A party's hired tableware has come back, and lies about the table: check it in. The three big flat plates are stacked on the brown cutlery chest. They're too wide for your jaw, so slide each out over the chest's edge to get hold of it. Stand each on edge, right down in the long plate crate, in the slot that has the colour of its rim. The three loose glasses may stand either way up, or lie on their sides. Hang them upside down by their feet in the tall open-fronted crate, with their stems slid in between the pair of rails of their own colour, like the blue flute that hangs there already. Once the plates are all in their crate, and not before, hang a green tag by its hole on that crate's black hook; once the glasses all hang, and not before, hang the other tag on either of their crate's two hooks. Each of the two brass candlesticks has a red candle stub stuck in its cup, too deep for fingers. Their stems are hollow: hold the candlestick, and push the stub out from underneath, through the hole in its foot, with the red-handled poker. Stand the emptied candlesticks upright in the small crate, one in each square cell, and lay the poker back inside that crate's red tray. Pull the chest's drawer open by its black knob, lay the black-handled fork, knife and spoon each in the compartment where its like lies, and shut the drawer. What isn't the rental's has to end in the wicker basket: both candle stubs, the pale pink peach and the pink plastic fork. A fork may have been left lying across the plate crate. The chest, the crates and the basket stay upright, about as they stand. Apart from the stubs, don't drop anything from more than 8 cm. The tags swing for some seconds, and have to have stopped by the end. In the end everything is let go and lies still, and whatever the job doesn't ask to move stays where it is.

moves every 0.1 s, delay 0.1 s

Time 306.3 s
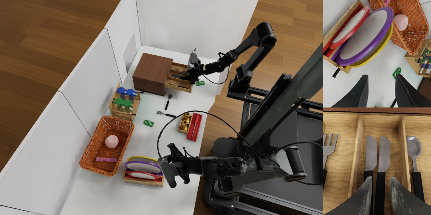C558 R531748456427566519525500597018 L502713316442575533461439569030

R498474500
R495475497498499502500
R493477493497498503500
R485480482493493504500
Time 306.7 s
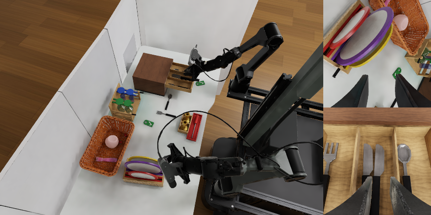C558 R531741457428566520526500597018 L502713316442575533461439569030

R479481475491491504500
R475486466488488502500
R474490461488487500500
R479495466490489498500
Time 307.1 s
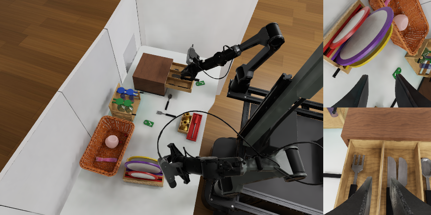C558 R526736449425565506517510598018 L502713316442575533461439569030

R480498465491490496500
R479498462491490495500
R483498468493492495500
R484499468494493492500
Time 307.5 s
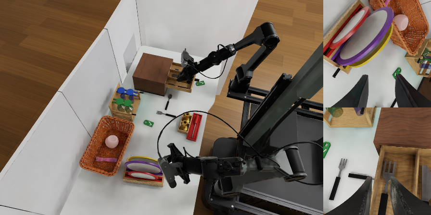C558 R519736439427568491507520598018 L502713316442575533461439569030

R484502467495493489500
R484509465496495485500
R485515465498496483500
R488521467500499481500
